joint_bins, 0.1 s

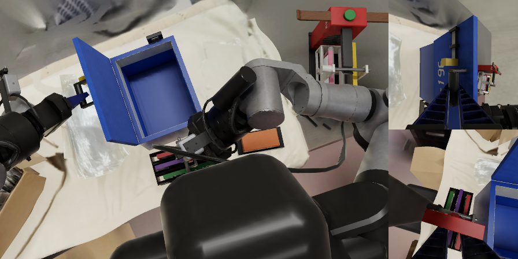R joints -41 -49 41 -127 -80 76 -127, 224 -10 168, -18 60 -78, 96 29 0, 19. L joints -13 63 4 -121 90 62 45, 399 174 275, 46 -63 -62, 5 -68 73, 16. Camera 125 9 1110, 16 -5 -99, -30 -95 0

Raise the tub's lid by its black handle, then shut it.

126 130 129 128 130 128 130 0 128 128 128 128 128 128 128 0
